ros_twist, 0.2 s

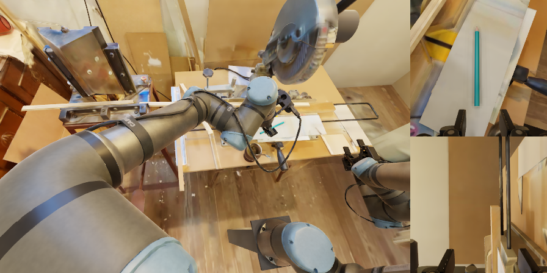R 317 -713 123, 99 -14 0, 0 1 -100, 70. L 411 -320 172, 15 -41 -90, -94 -34 0, 39. Camera 78 -1 775, 46 -11 -88, -13 -99 5

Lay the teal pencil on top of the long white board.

right_twist: {linear: {x: 0.000, y: 0.000, z: 0.000}, angular: {x: 0.00, y: 0.00, z: 0.00}}
right_gripper: {position: 0.070}
left_twist: {linear: {x: -0.100, y: 0.164, z: 0.102}, angular: {x: 0.00, y: 0.00, z: 0.00}}
left_gripper: {position: 0.064}
